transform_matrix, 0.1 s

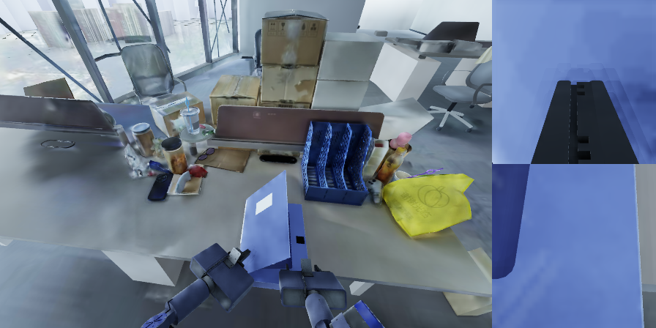R 455 -169 89, 71 -9 -70, -6 -100 7, 81. L 478 3 141, 67 -61 -42, -67 -74 0, 0. Base. Camera 213 0 741, 74 1 -67, 0 -100 0
right matrix: 0.705 -0.059 0.707 0.455 0.006 -0.996 -0.089 -0.169 0.709 0.067 -0.702 0.089; gripper: 0.081
left matrix: 0.316 -0.668 0.673 0.478 -0.283 -0.744 -0.606 0.003 0.906 0.001 -0.424 0.141; gripper: 0.000
base: 0.000 0.000 0.000

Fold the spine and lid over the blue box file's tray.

right matrix: 0.683 -0.021 0.730 0.448 0.071 -0.993 -0.095 -0.169 0.727 0.117 -0.677 0.093; gripper: 0.082
left matrix: 0.322 -0.691 0.648 0.480 -0.306 -0.723 -0.619 0.002 0.896 0.001 -0.444 0.142
